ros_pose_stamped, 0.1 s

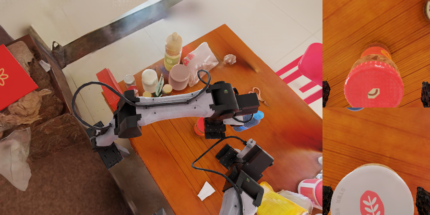R 408 -128 95, 44 12 -89, 24 -97 -1, 86. L 401 27 151, 13 -6 -99, -56 -83 -2, 93. Camera 152 -1 796, 19 27 -94, 82 -57 0
right_pose: {position: {x: 0.4083, y: -0.1285, z: 0.0954}, orientation: {x: -0.965, y: -0.119, z: -0.232, w: 0.032}}
right_gripper: {position: 0.0859}
left_pose: {position: {x: 0.4010, y: 0.0272, z: 0.1514}, orientation: {x: 0.954, y: -0.290, z: 0.070, w: 0.012}}
left_gripper: {position: 0.0933}

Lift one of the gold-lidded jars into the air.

right_pose: {position: {x: 0.3930, y: -0.1260, z: 0.1369}, orientation: {x: -0.958, y: -0.148, z: -0.241, w: 0.058}}
right_gripper: {position: 0.0862}
left_pose: {position: {x: 0.3845, y: 0.0405, z: 0.1577}, orientation: {x: 0.951, y: -0.304, z: 0.049, w: 0.015}}
left_gripper: {position: 0.0935}
